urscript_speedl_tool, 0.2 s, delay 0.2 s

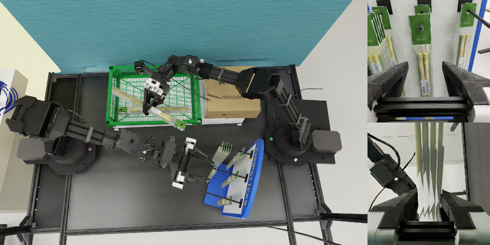R -131 801 320, -48 13 -87, 7 99 11, 21. L 76 763 110, 96 1 -29, -29 2 -96, 46. Camera 1032, 0 95 33, 100 0 0

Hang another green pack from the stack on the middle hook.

speedl(in_tool([0.000, 0.000, 0.000, 0.00, 0.00, 0.00]), a=5) # right
rq_move(174) # right
speedl(in_tool([-0.015, -0.030, -0.036, 0.11, -0.72, 0.17]), a=5) # left
rq_move(36) # left
